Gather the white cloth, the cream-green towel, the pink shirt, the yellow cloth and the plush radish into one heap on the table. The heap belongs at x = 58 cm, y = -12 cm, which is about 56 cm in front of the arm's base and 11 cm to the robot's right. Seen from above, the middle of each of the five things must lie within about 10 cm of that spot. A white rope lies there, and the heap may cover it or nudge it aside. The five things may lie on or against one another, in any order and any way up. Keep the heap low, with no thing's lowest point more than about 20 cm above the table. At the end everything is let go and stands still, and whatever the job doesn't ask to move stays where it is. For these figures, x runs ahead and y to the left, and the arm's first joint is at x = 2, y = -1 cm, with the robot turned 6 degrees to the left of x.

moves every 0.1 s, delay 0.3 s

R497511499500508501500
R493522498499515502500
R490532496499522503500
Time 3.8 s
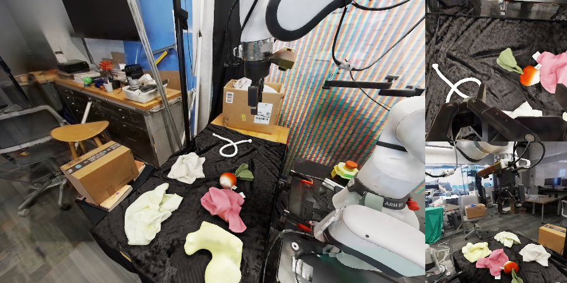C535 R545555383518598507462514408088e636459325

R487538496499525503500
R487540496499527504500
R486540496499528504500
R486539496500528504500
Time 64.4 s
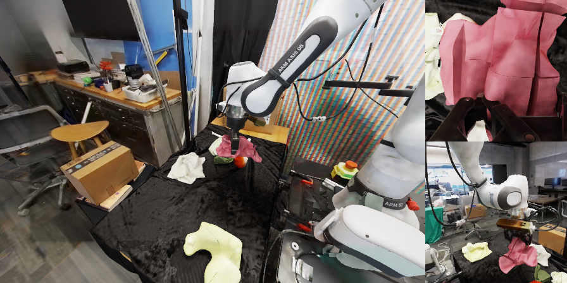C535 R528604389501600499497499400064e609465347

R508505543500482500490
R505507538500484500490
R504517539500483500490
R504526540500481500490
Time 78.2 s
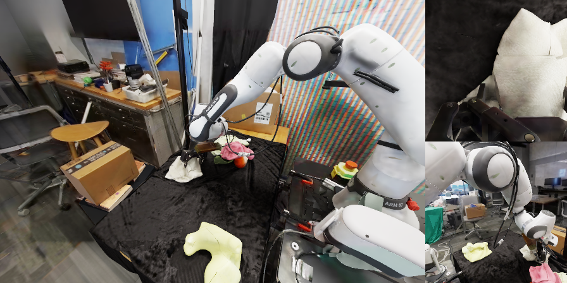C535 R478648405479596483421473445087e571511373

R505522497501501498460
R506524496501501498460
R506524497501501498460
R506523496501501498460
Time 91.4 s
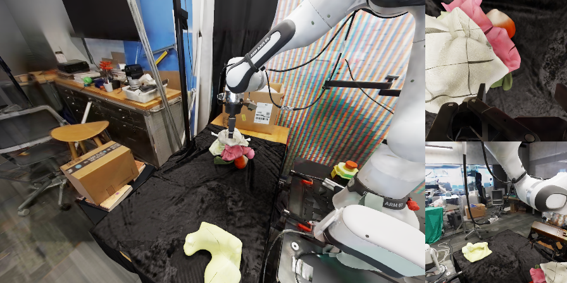C535 R528605414497598480486480403088e604472363

R502494455502508500500
R502494454502508500500
R501495449503509500500
R503494458502507500500
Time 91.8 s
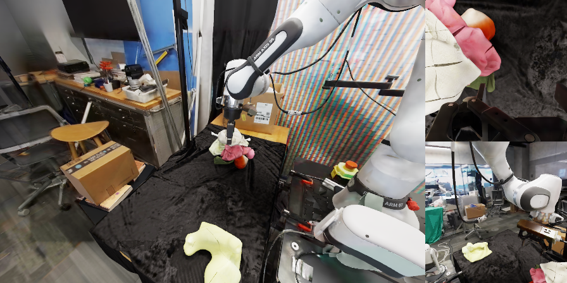C535 R526605404497598482482482403088e604470358

R503494456503508499500
R503494455503508499500
R501495451503509499500
R503495460502507499500
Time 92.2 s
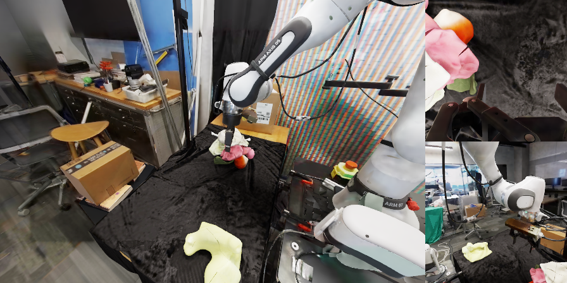C535 R523606391497599484479484404088e604468353

R504495460503507499500
R504496459503508499500
R503497454504509499500
R504496463503507499500
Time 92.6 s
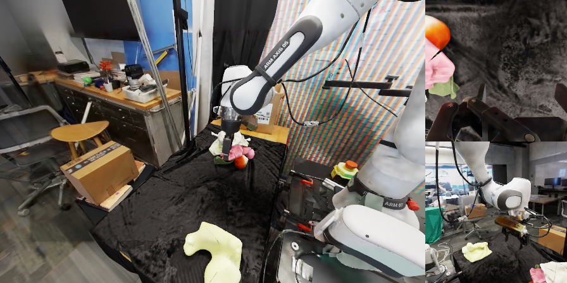C535 R521607378497599486475485404088e604467348

R504496462504507499500
R504496462504507499500
R503496457505508498500
R505496466504506499500
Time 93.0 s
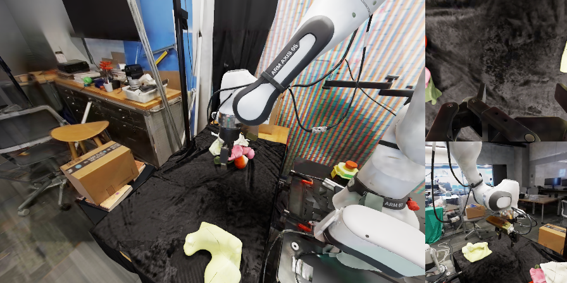C535 R519608366496599487470487405088e604466345

R504496464504507499500
R504497463504507499500
R503497458504508498500
R504497467504506499500
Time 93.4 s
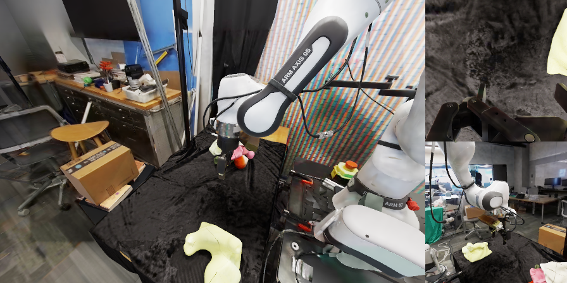C535 R516608355497599489467489406088e603465341

R503497465504507499500
R503499464504507499500
R502500459504508498500
R503500467503507499500
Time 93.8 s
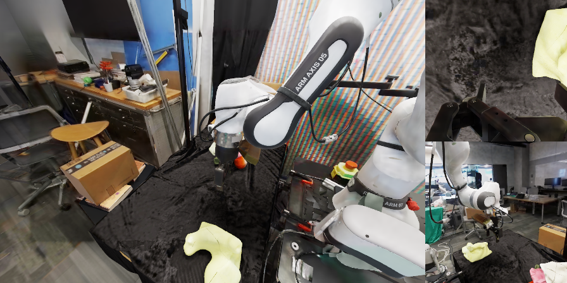C535 R515609343497600492463491407088e603465339

R501501465503507499500
R499502464503507499500
R498503461503507498500
R497503466502506498500
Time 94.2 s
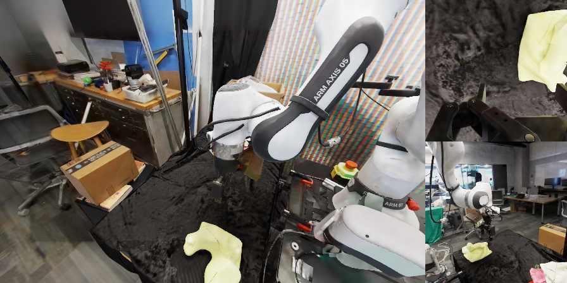C535 R514609332498600495459494409088e602465336

R497503470502506498500
R498502476502506498500
R499502479502506498500
R500501481502506498500
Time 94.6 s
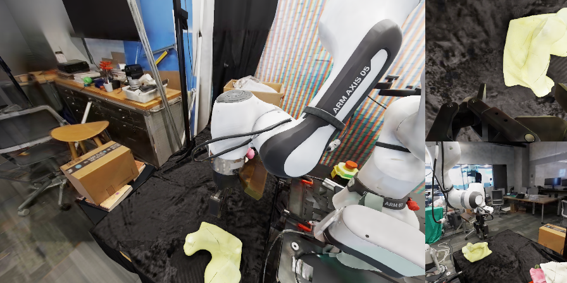C535 R512609321498600497457496410088e600466334

R500501484502505497500
R501500487502505497500
R502500490502505497500
R503500492503504497500
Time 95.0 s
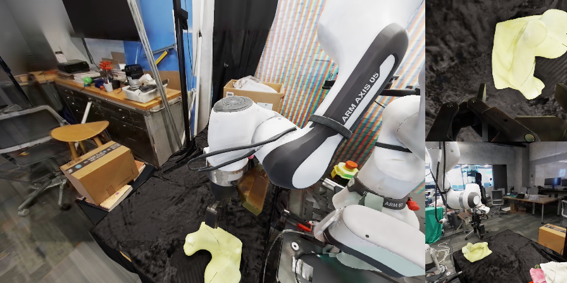C535 R511610314498600497454497411088e597467333

R504500492503504497500
R504500492503504497500
R505499495502504497500
R505499498502504497500
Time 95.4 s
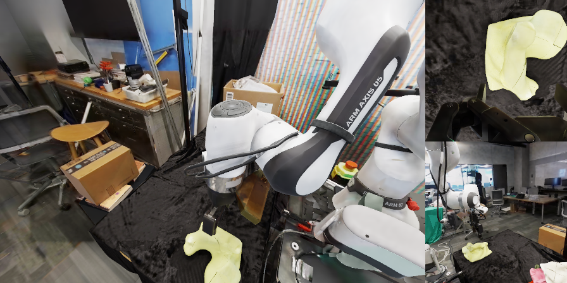C535 R510611311497600497453496412088e596468332

R505498501502504497500
R506498502502503497500
R506498502502503497500
R506499502502503496500
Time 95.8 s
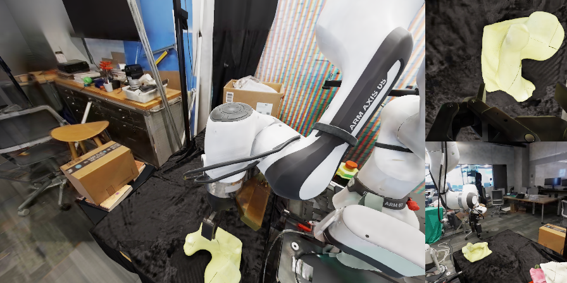C535 R509611309497600498452497412088e595468332

R506499502502503496500
R506499502502503497500
R506498501502503497500
R506498501502503497500
R506498501502503497500
R506498502502503497500
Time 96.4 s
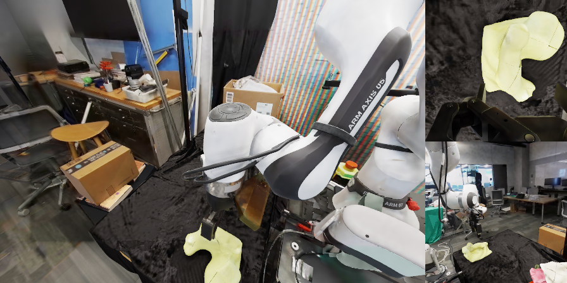C535 R509611309498600498452497412088e595468332

R506498502502503497500
R507498502502503497500
R507498502502503497500
R507498502502503497500
R507498502502503497500
R507498502502503497500
R505498501502503498500
R503498501502502499500
R502498501
R501498502
R501498503
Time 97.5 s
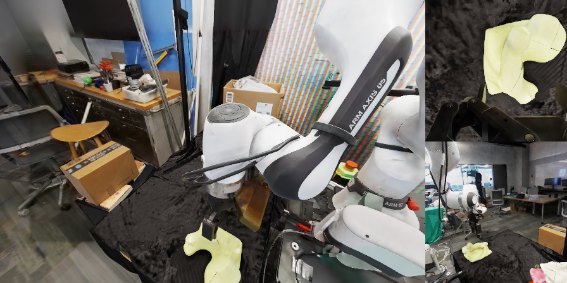C535 R510611309500600498451499413088e595468332

R501498504
R501498504
R501498504
R501513506
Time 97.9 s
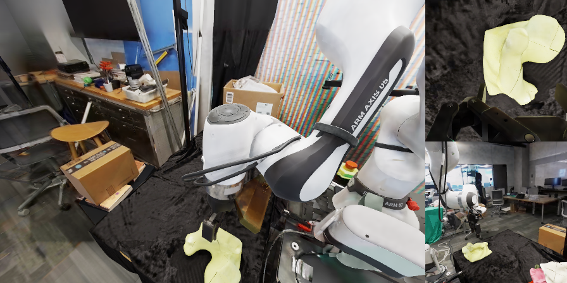C535 R510611308500600499450499413088e595468332

R501527508
R501536507
R500546502
R498549499
R497547497
R495535495
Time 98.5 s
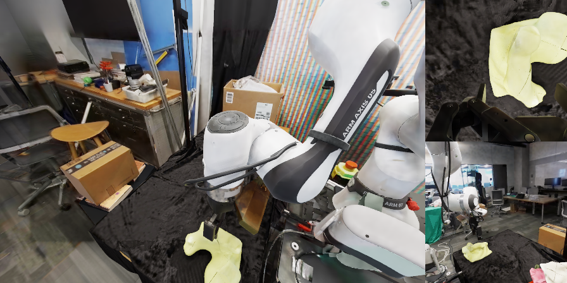C535 R511616311501600502450502413088e592470333

R494529495
R493524496
R493522496
R494520497
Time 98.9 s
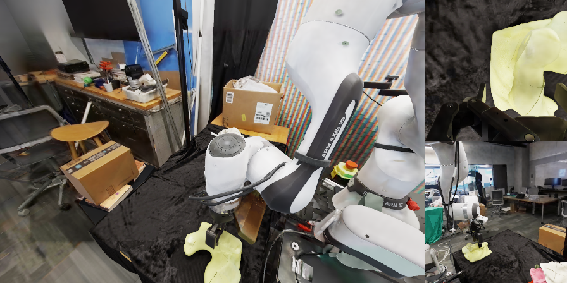C535 R513628311502600501450502413088e584475334

R495518496
R496516497
R496515497
R496514497
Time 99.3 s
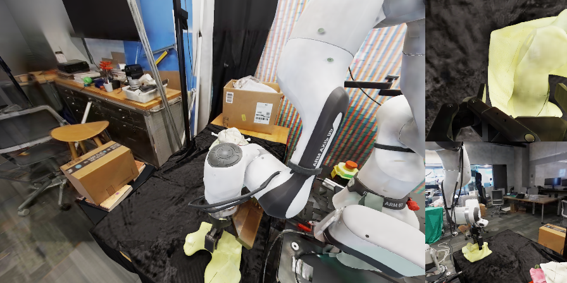C535 R512633311502600501450502413088e579479334

R496514497
R496512496
R497509496
R497507497
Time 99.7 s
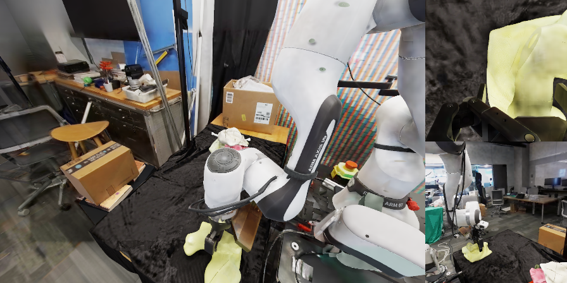C535 R512637311502600501450502413088e577481334

R497505497
R497504497
R497504497
R498504497
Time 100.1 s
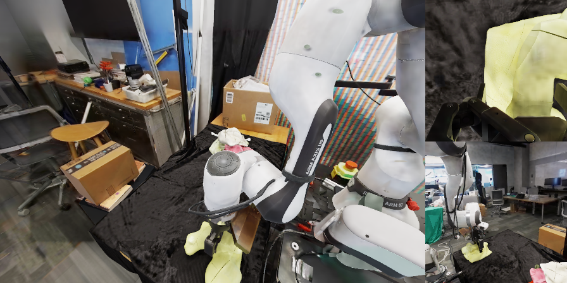C535 R511639311502600501450502413088e575483333

R498504498
R500503499
R499501499
hold
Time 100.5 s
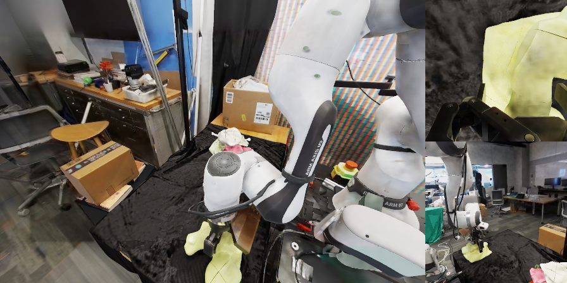C535 R511639311501600501450501413088e575483333

hold
hold
hold
hold
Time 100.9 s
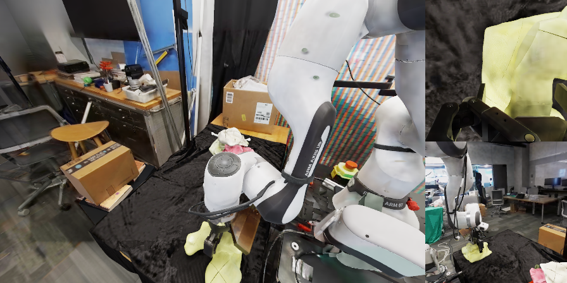C535 R511640311501600500450501413088e575483333

hold
hold
hold
R501500500500500500460
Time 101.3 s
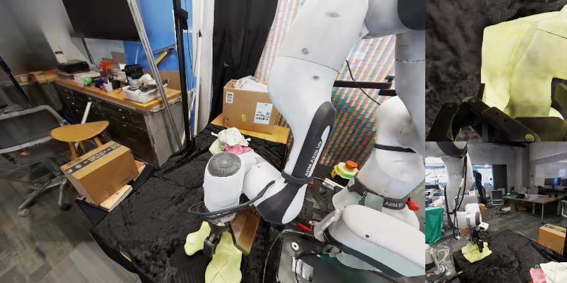C535 R511640310500600500450500413088e575483333

R501500500500500500460
R501500500500500500460
R501500501500500500460
R501500501500500500460
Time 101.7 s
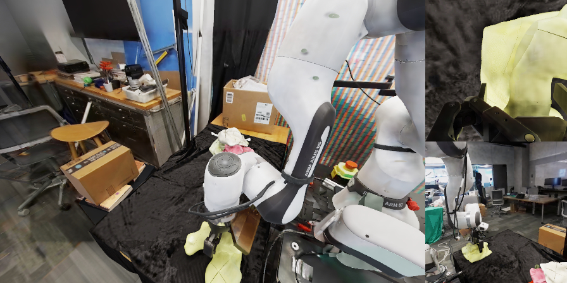C535 R510640310500600500450500414080e575483333

R501500500500500500460
R501500500500500500460
R502500500500500499463
R502500500500500499471
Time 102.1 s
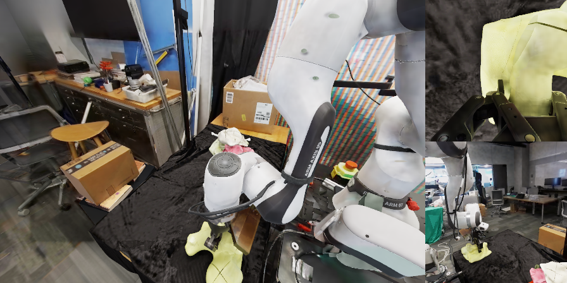C535 R510640310500600500450500414041e575483333

R502500500500500499472
R502500500500500499472
R502500500500500499472
hold
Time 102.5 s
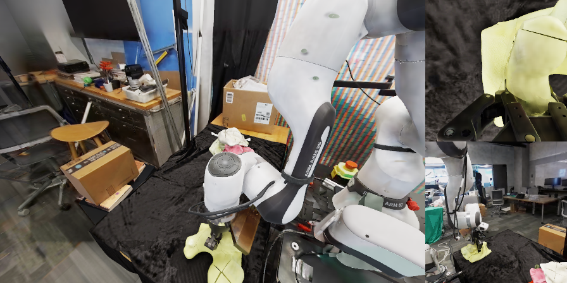C535 R510640310500600500450500414028e575483333

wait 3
R501492500
R501485500
R502470502
R502456505
R503445512
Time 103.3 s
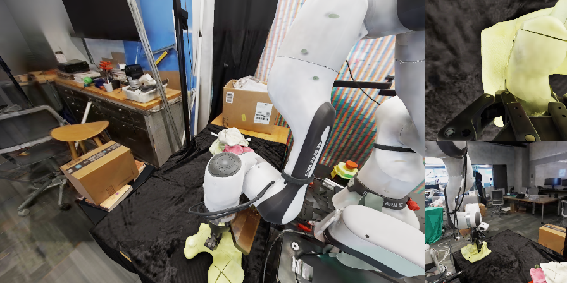C535 R510640310500600500450500414028e574484333

R506439518
R510439524
R513441527
R513458521
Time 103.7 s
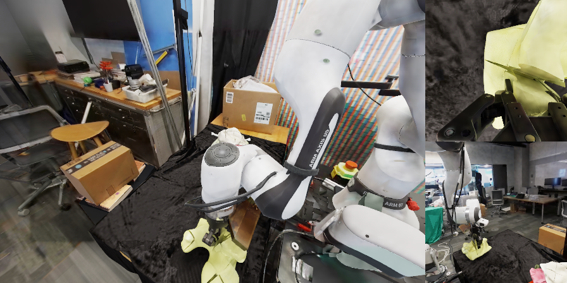C535 R509631310501600500448500414028e580479334

R512473514
R510486506
R508492502
R506494501
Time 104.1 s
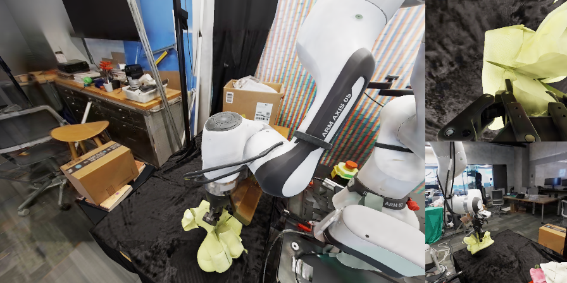C535 R510617317500600500448500414028e590471335

R505493502
R504493502
R503493502
R503493502
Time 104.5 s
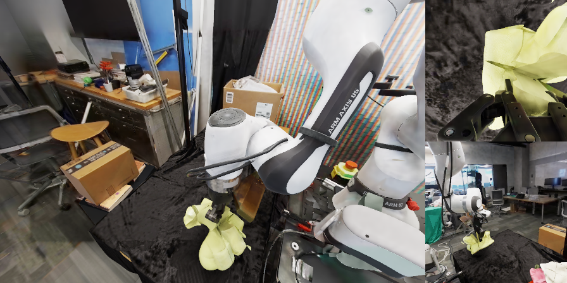C535 R511616317501600501448501414028e592470334

R503493502
R503493502
R503493502
R503493503
R503494503
R502496502
R502497500
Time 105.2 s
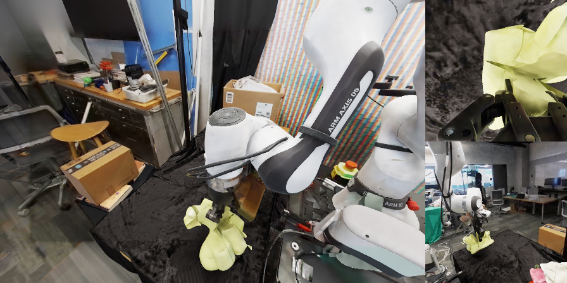C535 R512616317501600500449500414028e593470334

R501498500
hold
hold
hold
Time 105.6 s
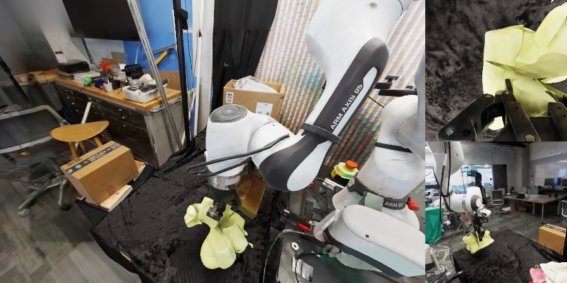C535 R512615318501600500450500414028e594469334

R502493514500498500490
R504487527500496500490
R506482539500495501490
R505485533500496501490
R506484533501496501490
R507483533501495500490
R507481537500495500490
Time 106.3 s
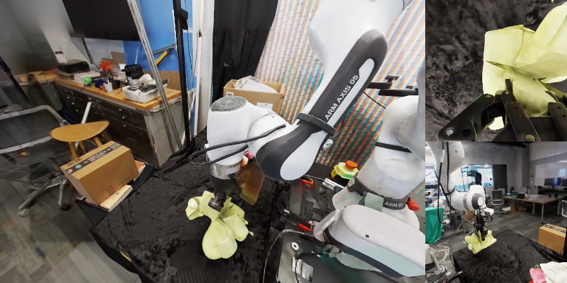C535 R513612325501600499453500412028e597467335

R505485529500496500490
R505484532500496501490
R506484534501495501490
R506482539501494500490
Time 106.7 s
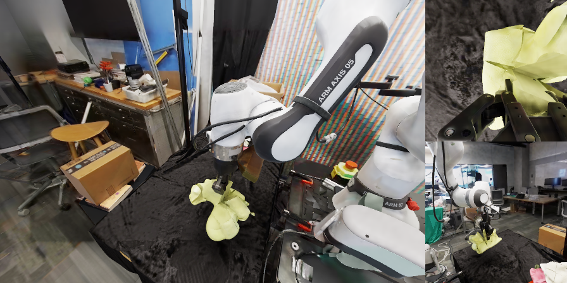C535 R515607336501600499456500410028e602465335

R505486532501496500490
R504485534500496500490
R504484535500495501490
R504481541500495501490
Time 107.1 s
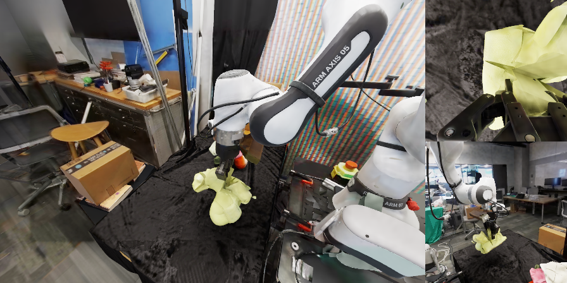C535 R516603346501600499461500408028e607463335

R502485533501496501490
R502484534501496500490
R501483536500495500490
R500481541500495500490
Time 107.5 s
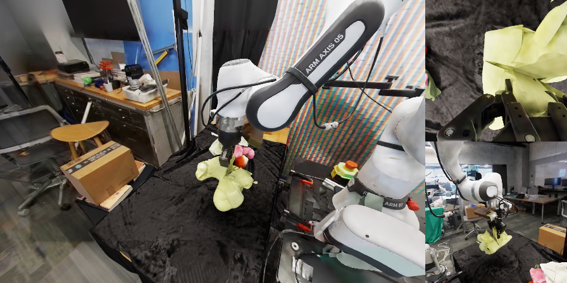C535 R519598356500600499465500406028e610462335

R498484534500496500490
R499484536500496501490
R499484537500495500490
R500481542500495500490
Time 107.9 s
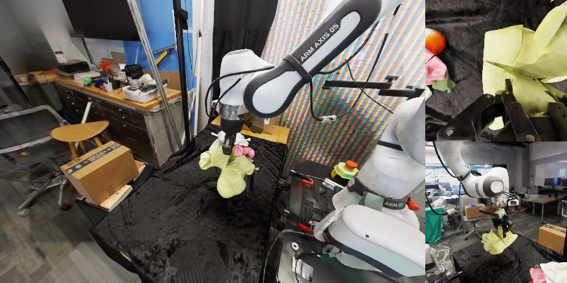C535 R520594365501600500469500405027e613462335

R499485534500496500490
R499485537500496501490
R499486539499496500490
R500485545499495500490
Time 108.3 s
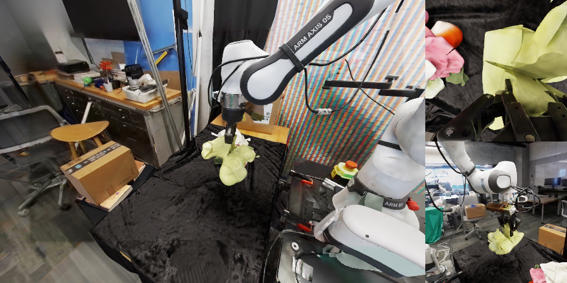C535 R522589376501600500475500403027e615461336

R499488536500496500490
R498491538500496500490
R498493541500496500490
R499493547500495500490
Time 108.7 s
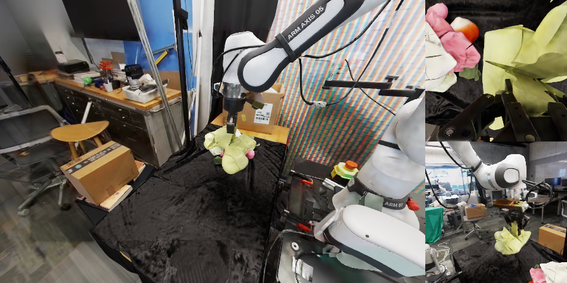C535 R524585387501600500479500402027e616461337

R497496540500496500490
R497499543499496500490
R497502546499495499490
R497502552499495499490
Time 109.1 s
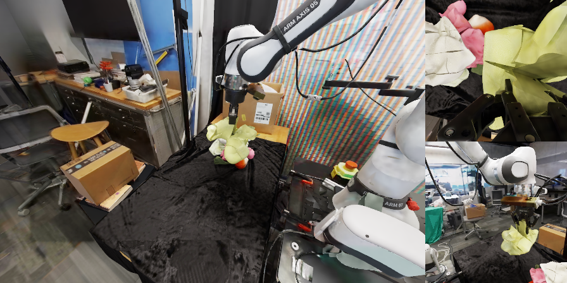C535 R526580397500600500483500401027e616461339

R496504543500496499490
R496506545500496499490
R497507547500496499490
R499507554500495499490
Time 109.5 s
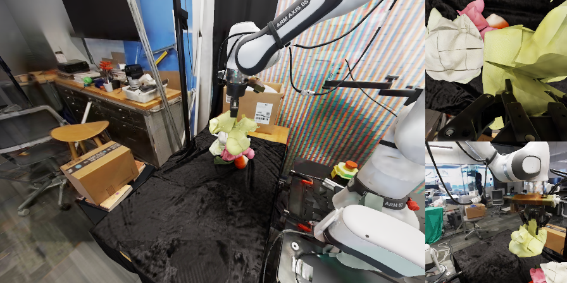C535 R527579408499600500488500401027e615462342

R498507545500496499490
R499512547500496499490
R498517548500495498490
R499520553501495498490
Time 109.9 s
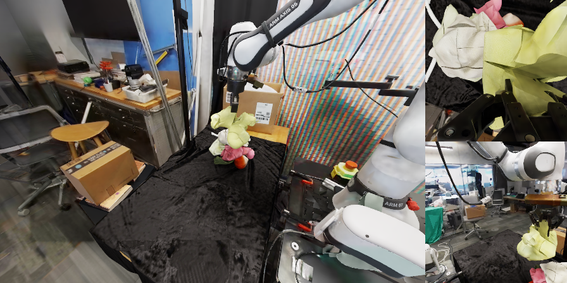C535 R529578419499600499493499400027e612464347

R498518544501496498490
R498528540501498498490
R498537537
R498543536
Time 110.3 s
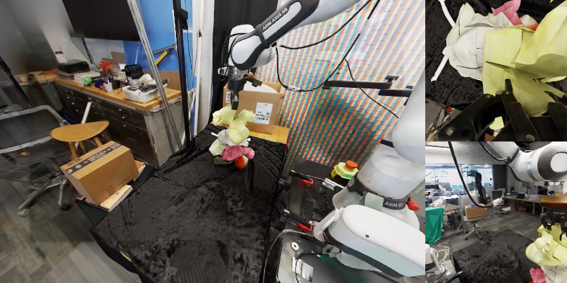C535 R530580429499600499497499400027e610466353

R497538533
R495537528503499499490
R494534523503499500490
R494532519504499500490
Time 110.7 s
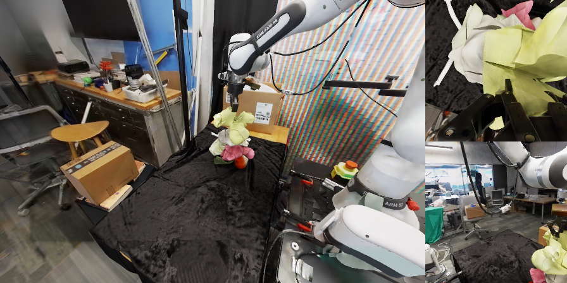C535 R531587436500600497498497400027e606469359

R495529518504499500490
R496526517504499499490
R497524516504499499490
R498522516504499499490
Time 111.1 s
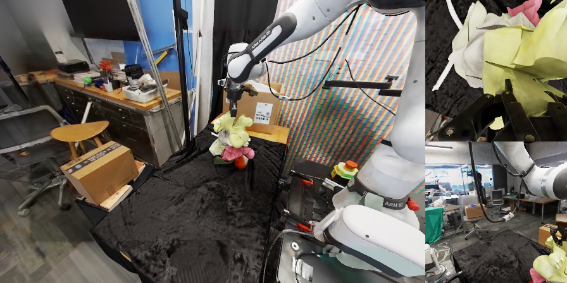C535 R531594438500600496498496400027e604472363

R498521516504500499490
R498521516504500499490
R498521516504500499490
R498519515504499499490
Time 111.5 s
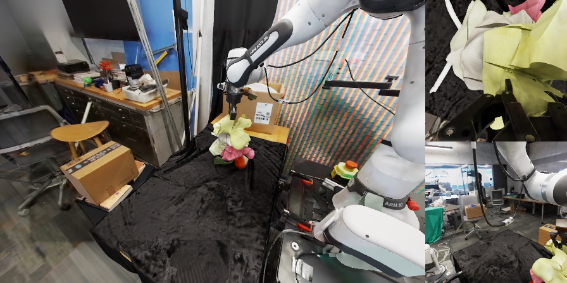C535 R531599438500600496499496400027e602474365

R498517515504499499490
R499515515504499499490
R499513515504499499490
R499513514504499499490
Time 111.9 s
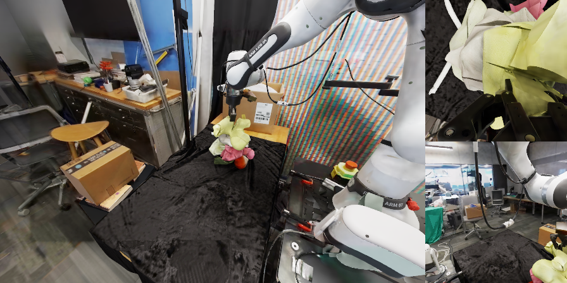C535 R530601438499600496499496400027e602475366

R499513514504499499490
R499513514504499499490
R499513514504499499490
R499513514504499499490
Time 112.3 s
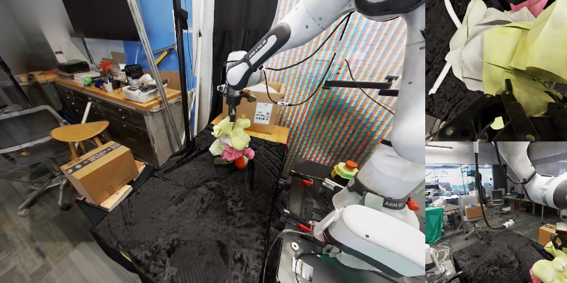C535 R530601439499600496499496400027e601475366

R499512512503500499490
R499509508
R498506505
R498502502
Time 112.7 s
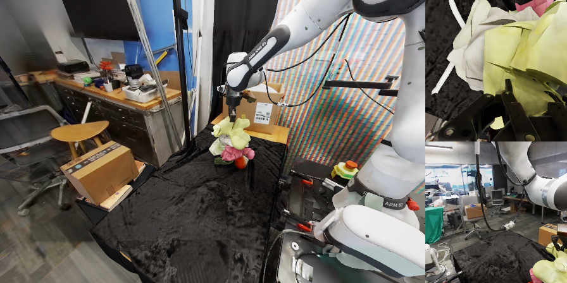C535 R531602440499600498500498400027e601475367

R498500501
R498500501
R498500501
R498500501
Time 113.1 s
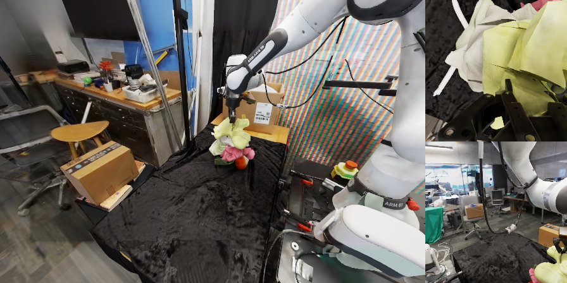C535 R531605442500600499500499400027e600477368

R498500501
R498500501
hold
hold
hold
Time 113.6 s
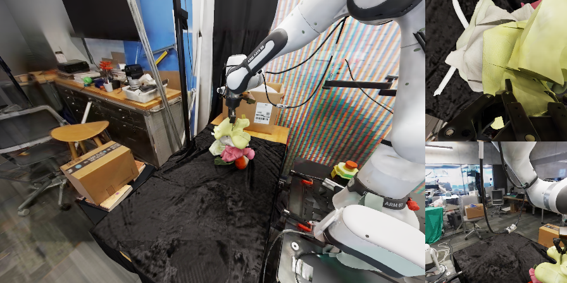C535 R531605442500600499500499400027e600477368

hold
hold
hold
hold
